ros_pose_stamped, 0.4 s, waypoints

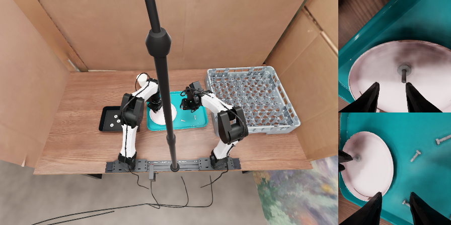R 344 -77 102, 25 45 -86, 19 -89 -41, 33. L 354 98 53, -10 2 -99, 82 -56 -10, 31. Camera -187 10 989, 49 0 -87, -2 -100 -2
right_pose: {position: {x: 0.3443, y: -0.0774, z: 0.1020}, orientation: {x: -0.961, y: -0.065, z: -0.145, w: 0.226}}
right_gripper: {position: 0.0331}
left_pose: {position: {x: 0.3535, y: 0.0976, z: 0.0531}, orientation: {x: -0.882, y: -0.469, z: 0.042, w: 0.033}}
left_gripper: {position: 0.0310}

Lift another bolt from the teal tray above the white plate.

right_pose: {position: {x: 0.3653, y: -0.0854, z: 0.0955}, orientation: {x: -0.977, y: 0.063, z: -0.095, w: 0.179}}
right_gripper: {position: 0.0337}
left_pose: {position: {x: 0.3385, y: 0.1410, z: 0.0937}, orientation: {x: -0.887, y: -0.461, z: 0.014, w: 0.003}}
left_gripper: {position: 0.0318}
